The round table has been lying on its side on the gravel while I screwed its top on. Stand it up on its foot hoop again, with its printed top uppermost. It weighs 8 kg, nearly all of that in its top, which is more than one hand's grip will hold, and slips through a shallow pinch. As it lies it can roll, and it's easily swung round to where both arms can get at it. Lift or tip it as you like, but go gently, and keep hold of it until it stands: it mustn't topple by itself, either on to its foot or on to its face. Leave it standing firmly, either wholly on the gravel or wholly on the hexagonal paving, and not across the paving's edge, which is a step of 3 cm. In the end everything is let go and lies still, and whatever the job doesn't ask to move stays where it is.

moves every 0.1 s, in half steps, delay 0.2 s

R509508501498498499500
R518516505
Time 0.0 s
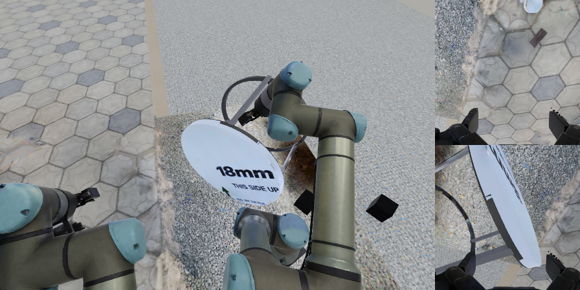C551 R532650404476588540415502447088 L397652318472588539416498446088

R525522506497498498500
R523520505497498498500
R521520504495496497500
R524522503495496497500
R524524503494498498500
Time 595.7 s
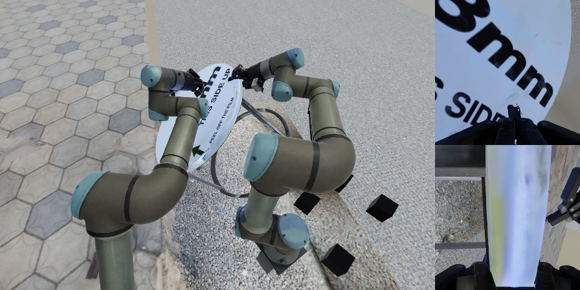C551 R517652469430560540433426494047 L485654467557554562463449577001

R506502502499502502490 L470510495
R508502503 L468508494
R506502502 L468506494
R506502502 L468506494
R504502500 L474502496
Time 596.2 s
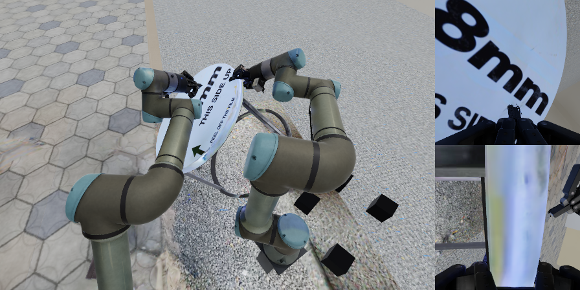C551 R518652469430559540434425495047 L478657466557554562463449578001

R506502502 L474504496
R506502502 L473504495
R506502502 L469506492
R506502502501500503490 L469508492
R506502502 L469506492
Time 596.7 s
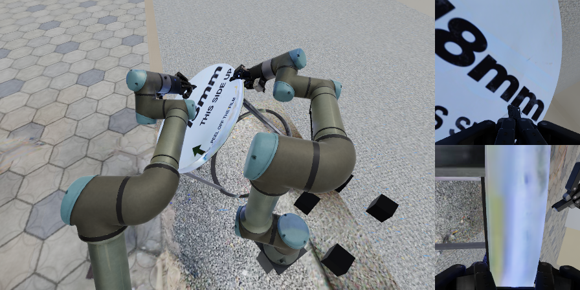C551 R519652469430559540434425495047 L472658465557554562463449578001

R506502502 L469504492
R504502500 L469504492499502502500
R506502502 L468504491
R508502503 L468500491
R508502503 L468502491
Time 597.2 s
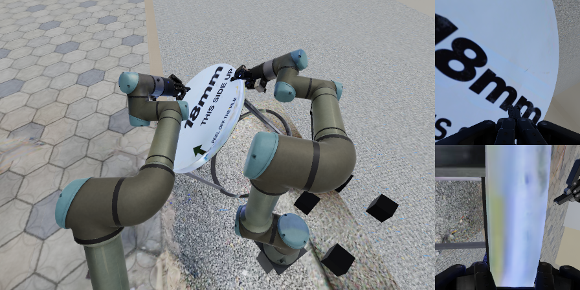C551 R520653469429558540435424495047 L465659464557555562464449578001

R508502503 L470504491
R508502503 L470504491
R508502503 L470502491
R508502503 L469500490
R508502503499500502490 L469500490
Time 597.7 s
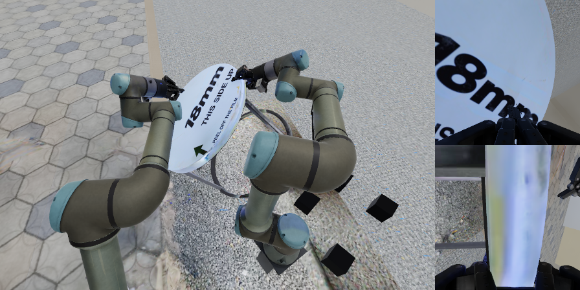C551 R521653469429558540435424495047 L458660462557555562464449578001

R509502501 L469500490
R509502501 L469500490500502500500
R508502503 L470500491
R508502503 L470500491
R508502503501500503490 L470502491
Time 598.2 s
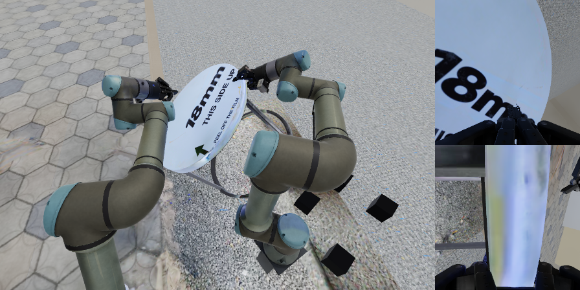C551 R523653469429558540436424495047 L450661460557555561465449578001

R508502503 L469502490
R508502503 L469504490500502500500
R506502502 L469502490
R508502503 L470502491
R508504503 L470502491
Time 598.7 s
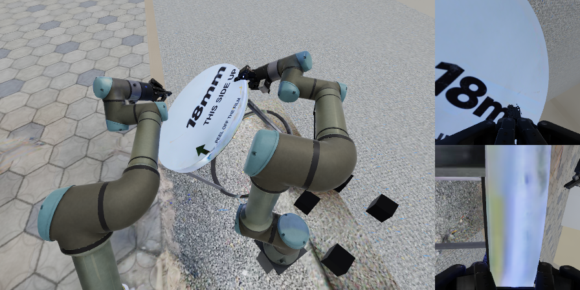C551 R524653469428557540436423495047 L443661458558555561466449579001

R508504503 L470502491500502500500
R508504503 L469502490
R508504503499500502490 L469500490
R508504503 L470500488
R508504503 L471500489
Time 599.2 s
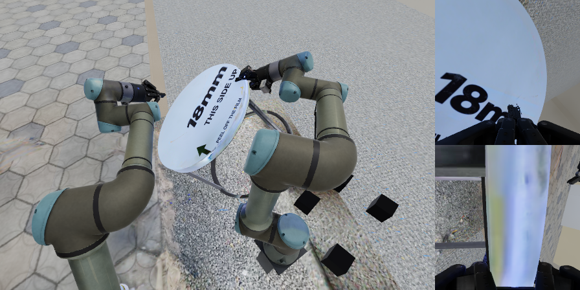C551 R525654469428556540437423495047 L436662456558555560466449579001

R508502503 L471500489500502500500
R508504503 L470500488
R508504503499500502490 L470498488
R508504503 L470500488500502500500
R509504501 L470500488
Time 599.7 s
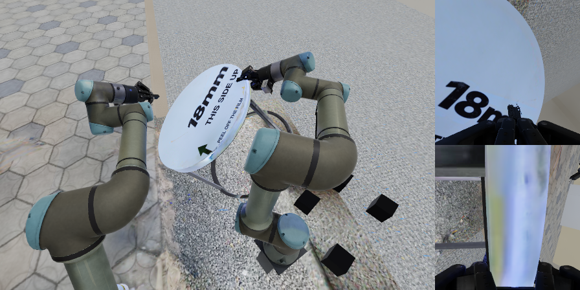C551 R527654469427556540437422495047 L430662454559555560467449579001

R506502502 L469500490
R508502503 L471500489
R508504503499500502490 L470500488500502500500
R511504502 L470498488
R508504503 L470498488
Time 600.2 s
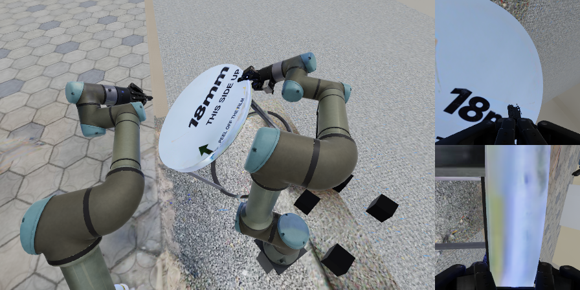C551 R528654469427556539438422495047 L422662451559555559468449580001

R506502502 L470500488500502500500
R506502502501500503490 L471500486
R508504503 L470498488
R508504503 L472498487500502500500
R506502502 L470496488
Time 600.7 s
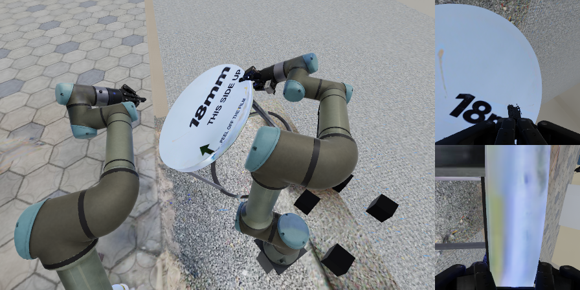C551 R530654469426555540439421495047 L416662448560555558469449580001

R506504502 L471498486
R508504503 L471500486501502498500
R508504503 L472500487
R508504503499500502490 L471498486
R508504503 L471498486500502500500
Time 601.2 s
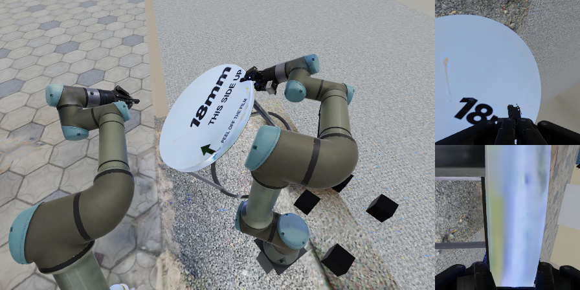C551 R531655470426554540439421495047 L409661445561554558470449580001

R508504503 L471498486
R508504503 L471496486
R506504502 L471498486500502500500
R508504503499500502490 L471498486
R509504501 L472496487
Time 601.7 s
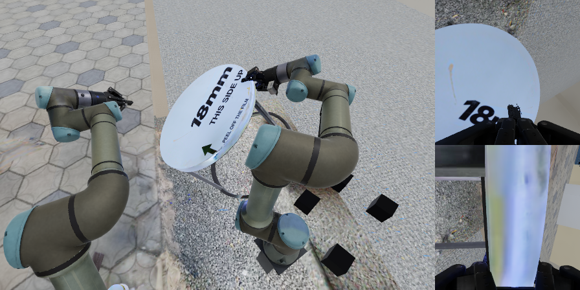C551 R532655470426554539440420495047 L403661442562554557470449581001

R509504501 L471496486500502500500
R508504503 L471496486
R508504503499500502490 L471498486500504500500
R510504504 L475498487
R511504502 L474496486
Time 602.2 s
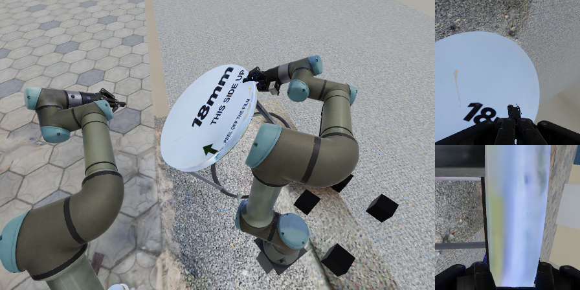C551 R534655470425553539440420495047 L396660439563554556472449581001

R511504502501500503490 L474496486
R511504502 L472496485500502500500
R509504501 L477498488
R509504501 L475496487
R513504501498500503490 L475496487500502500500
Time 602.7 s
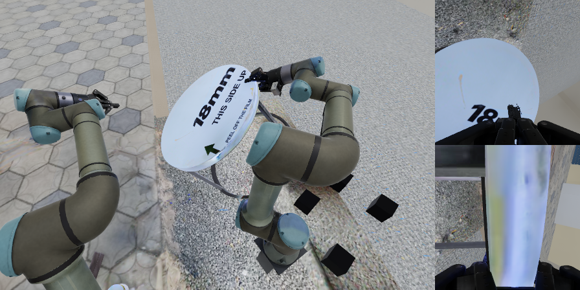C551 R536656470424552539441419495047 L390660436564554555473449582001

R512504503 L477496488
R514506504 L482498491
R515506502501500503490 L485498490
R519506503 L490498494
R519506503500500504490 L497500498
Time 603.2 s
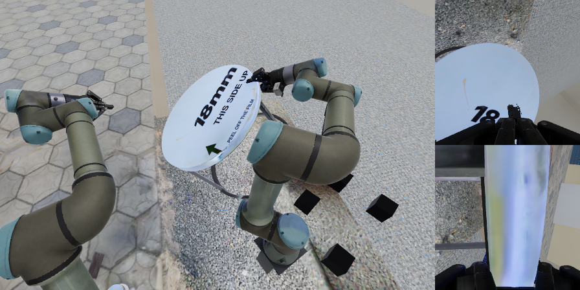C551 R539657470423551539443418495047 L385659433564554554474449582001

R518506505
R519506503
R517506503501500503490
R519506503
R518506505500500504490
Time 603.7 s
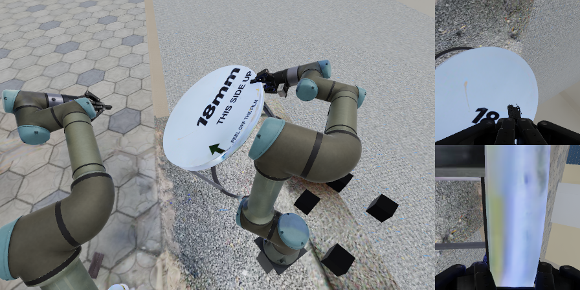C551 R543658470422550539445417495047 L385659433564554554474449582001

R518506502
R517506503500500504490
R517506503
R512506503
R511504502
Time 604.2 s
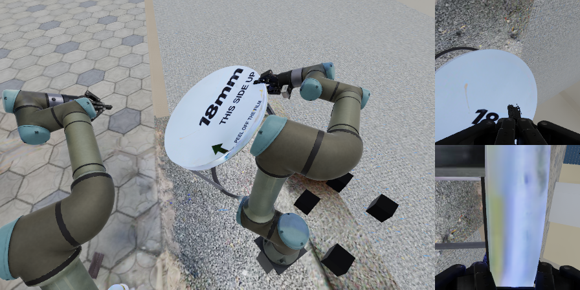C551 R547659471421547539447415495047 L385659433564554554474449582001

R511504502499500502490
R512506503
R511506502500500504490
R511504502
R509504501
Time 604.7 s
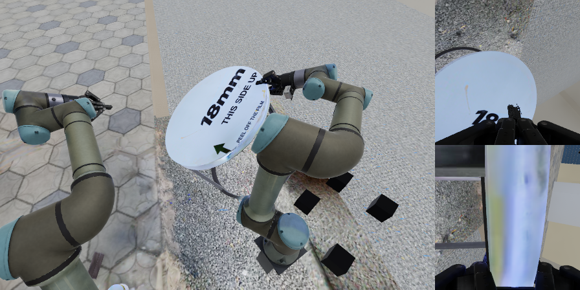C551 R549660471421547539448415496047 L385659433564554554474449582001

R508504503
R506504502
R508504503
R506504502
R506504502499500502490
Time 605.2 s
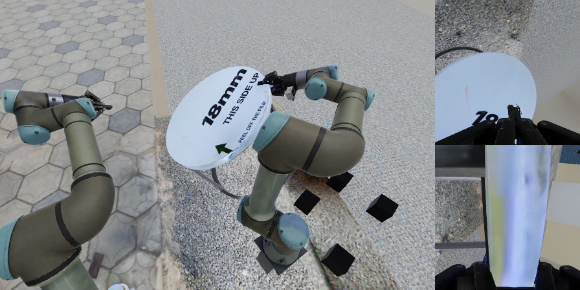C551 R551660471420546539449414495047 L385659433564554554474449582001

R505502503
R505502503
R503502502
R504502500
R506504502
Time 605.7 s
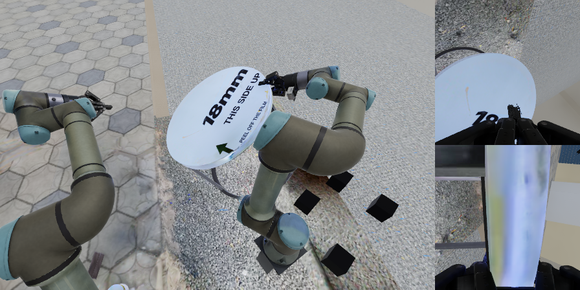C551 R552661471420545539449414496047 L385659433564554554474449582001

R503502502
R503502502501500503490
R503502502
R504502500
R503502502
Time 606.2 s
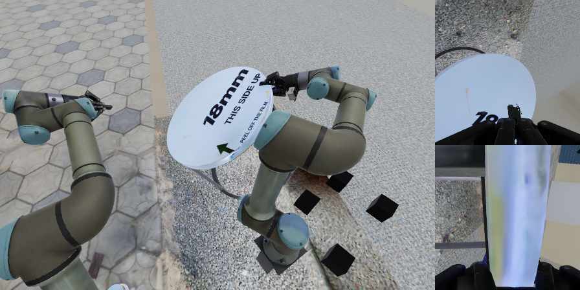C551 R554661471419544539450413496047 L385659433564554554474449582001

R503502502
hold
hold
hold
hold
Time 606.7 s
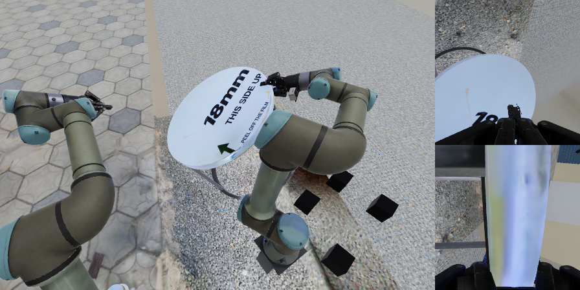C551 R554661472419544539450413496047 L385659433564554554474449582001

hold
R502502501
R504502500
R506502502
R508502503499500502490
R508504503
R511504502
R511504502501500503490
R512504503
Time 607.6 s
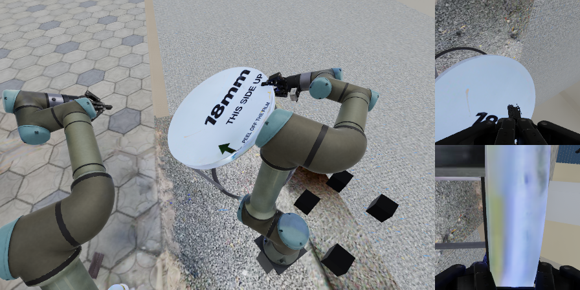C551 R556662472419544539451413496047 L385659433564554554474449582001

R514504504500500504490
R514506504
R517506503
R517506503501500503490
R517506503
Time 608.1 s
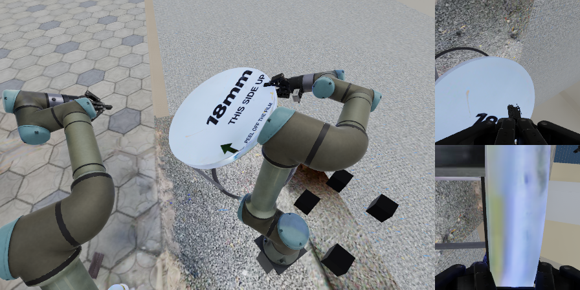C551 R559663472418542539453412496047 L385659433564554554474449582001

R517506503500500504490
R517506503
R518508502
R517506503501500503490
R517506503500500504490
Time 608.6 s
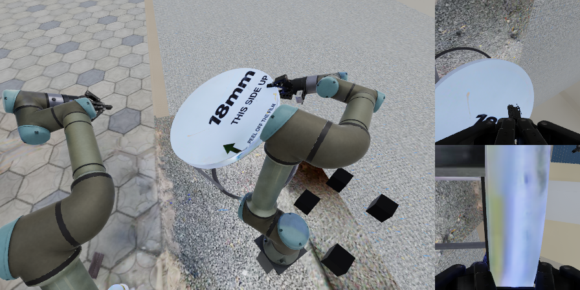C551 R563665472417541539455411497047 L385659433564554554474449582001

R517508503
R517506503
R517506503501500503490
R517508503
R517508503501500506490
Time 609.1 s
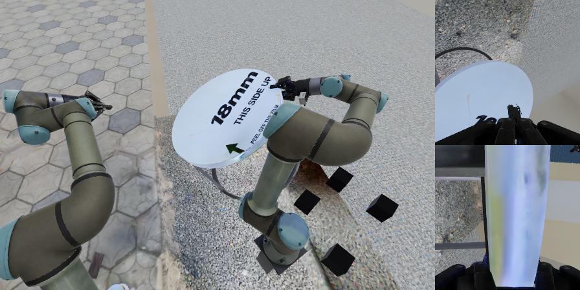C551 R567667472416539539457410497047 L385659433564554554474449582001

R517508503
R517508503
R514506504501500503490
R517508503
R517508503500500504490
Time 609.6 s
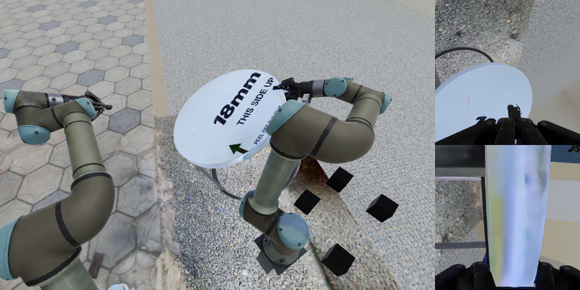C551 R571668473416537539459409497047 L385659433564554554474449582001

R517508503
R515506502
R514506504501500503490
R517508503
R517508503500500504490
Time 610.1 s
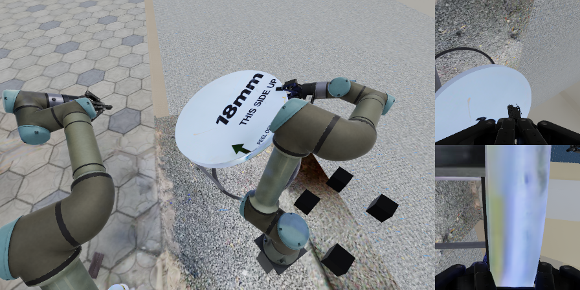C551 R575670473415535539461408497047 L385659433564554554474449582001

R517508503
R517508503
R516508505501500503490
R515508502
R514508504500500504490
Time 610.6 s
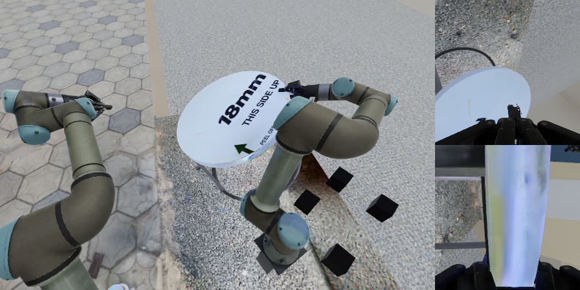C551 R579672473414533539463407497047 L385659433564554554474449582001

R515508502
R517508503500500504490
R515508502
R516508505
R514508504501500503490
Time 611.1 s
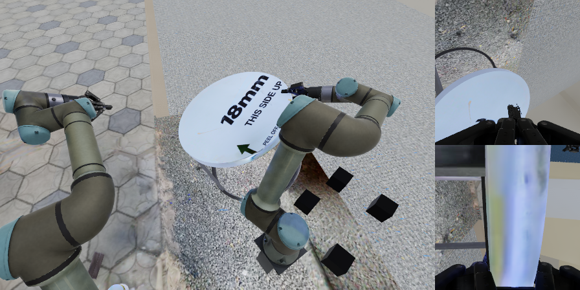C551 R582674474413531539465406497047 L385659433564554554474449582001

R517508503
R515508502500500504490
R510504504
R508504503
R507504504
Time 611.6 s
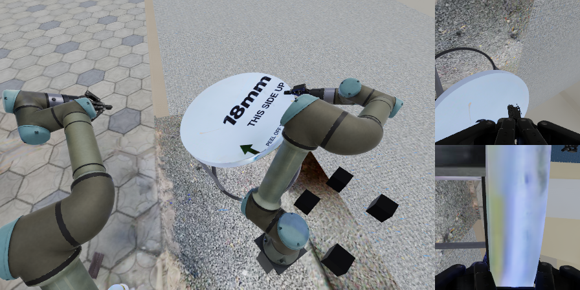C551 R586677474412529539467405498047 L385659433564554554474449582001

R510504504501500503490
R510504504
R508504503
R507504504
R506502502
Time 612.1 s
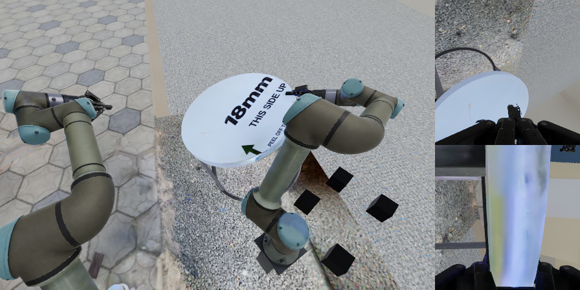C551 R588678474412528539469405498047 L385659433564554554474449582001

R506502502501500503490
R506502502
R505502503
R502500504
R502500504
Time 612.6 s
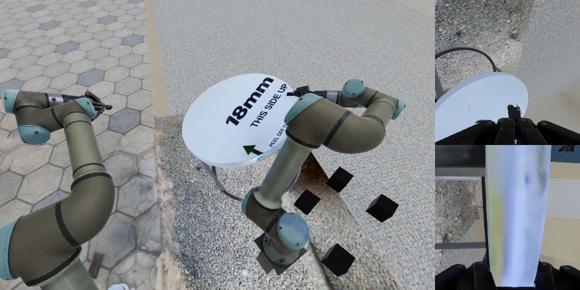C551 R589679474412527539470405497047 L385659433564554554474449582001

R504502505
R505502503
R505502503
R503500502499500502490
hold
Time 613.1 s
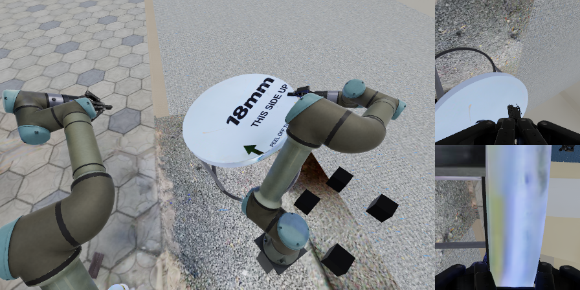C551 R590679474412527539470405498047 L385659433564554554474449582001

R502500501
R503500502
R503502502
R503500502
R503500502
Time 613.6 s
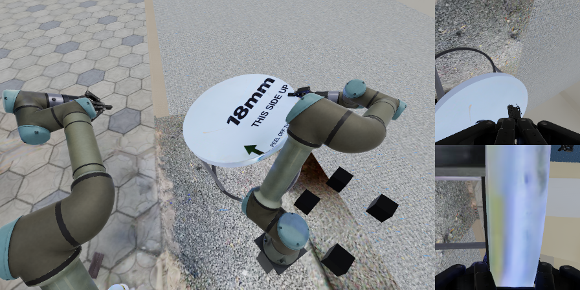C551 R591680474412527539470404498047 L385659433564554554474449582001

hold
hold
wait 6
R501498503502500501490
hold
R502500504
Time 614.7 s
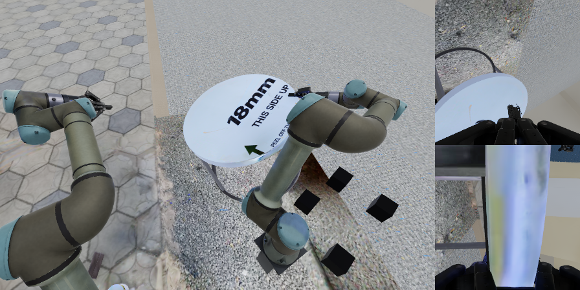C551 R592680474412526538471404498047 L385659433564554554474449582001

R502500504
R504502505501500503490
R505502503
R507504504
R508504503
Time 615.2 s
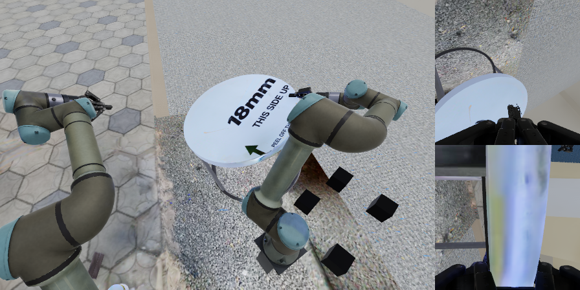C551 R593681475411525538472404497047 L385659433564554554474449582001

R510506504501500503490
R511506502
R511506505500500504490
R511508505
R512508503
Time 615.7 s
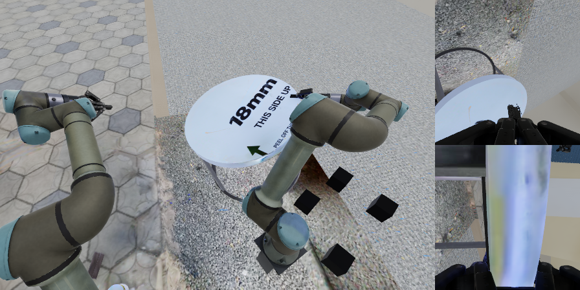C551 R595682475411524538473404497047 L385659433564554554474449582001

R512508503501500503490
R512508503
R514508504500500504490
R512508503
R512508503
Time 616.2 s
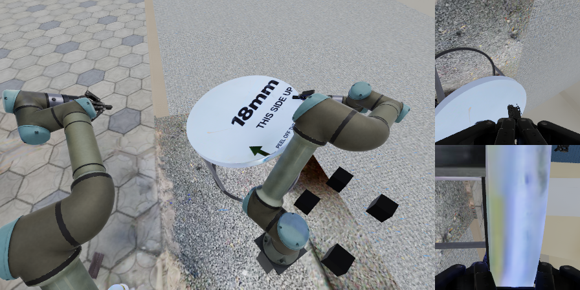C551 R598685475410522538475403498047 L385659433564554554474449582001

R512508503501500503490
R512508503
R512508503500500504490
R512508503
R513508501
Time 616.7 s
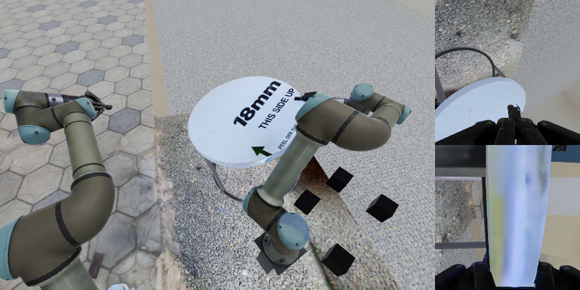C551 R601687475410520538478403498047 L385659433564554554474449582001

R512508503501500503490
R512508503
R512508503500500504490
R513508501
R513508501
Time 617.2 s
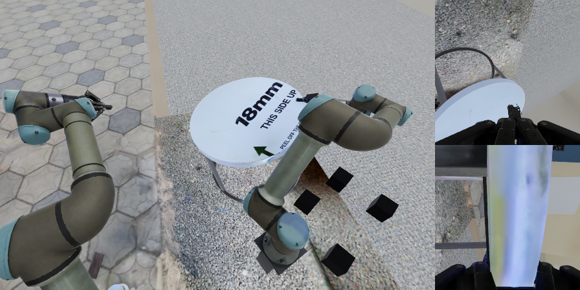C551 R604689476410518538480402498047 L385659433564554554474449582001

R512508503501500503490
R512508503
R512508503500500504490
R512508503
R512508503500500504490
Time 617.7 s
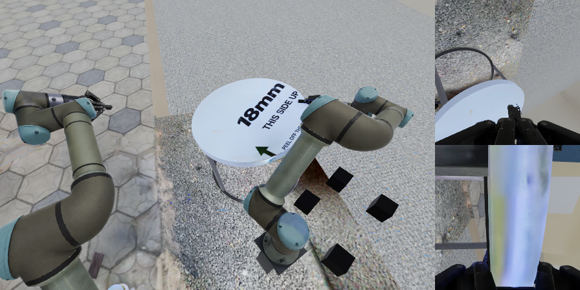C551 R607692476409516538482402498047 L385659433564554554474449582001

R511508502
R512508503
R511508502501500503490
R508506503
R506504502
